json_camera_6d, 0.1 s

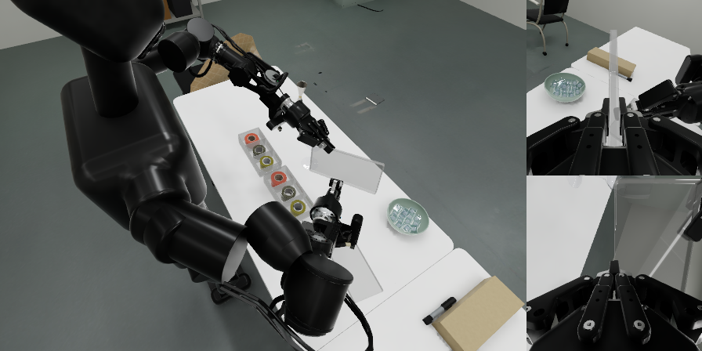R 228 25 785, 46 -51 73, -2 -82 -57, 2. L 193 -80 762, 67 73 -11, -61 46 -65, 12. Camera 846, 0 -57 -82
{"right": {"position": [0.228, 0.025, 0.785], "rotation": [-0.889, -0.250, 0.384, -0.015, -0.821, -0.570], "gripper": 0.002}, "left": {"position": [0.193, -0.080, 0.762], "rotation": [0.425, -0.508, -0.749, -0.605, 0.456, -0.653], "gripper": 0.012}}

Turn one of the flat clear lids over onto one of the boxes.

{"right": {"position": [0.228, 0.025, 0.785], "rotation": [-0.889, -0.250, 0.384, -0.015, -0.822, -0.569], "gripper": 0.025}, "left": {"position": [0.193, -0.080, 0.760], "rotation": [0.424, -0.506, -0.752, -0.609, 0.455, -0.649], "gripper": 0.000}}
